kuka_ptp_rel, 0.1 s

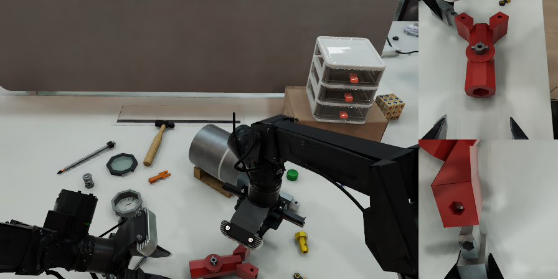R joints 28 129 106 -66 -1 -118, 383 -100 20, -1 0 -100, 57 82 0, 18. L joints -16 96 38 5 50 47, 284 83 45, 15 -85 -51, -99 -17 0, 49. Camera -43 1 606, 77 0 -63, 0 -100 0

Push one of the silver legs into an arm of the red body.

R: PTP_REL {A1 -0.03, A2 0.01, A3 0.05, A4 -0.01, A5 0.02, A6 -0.03}
R: GRIP(0.0)
L: PTP_REL {A1 -0.08, A2 0.01, A3 -0.06, A4 0.15, A5 -0.07, A6 -0.10}
L: GRIP(48.0)
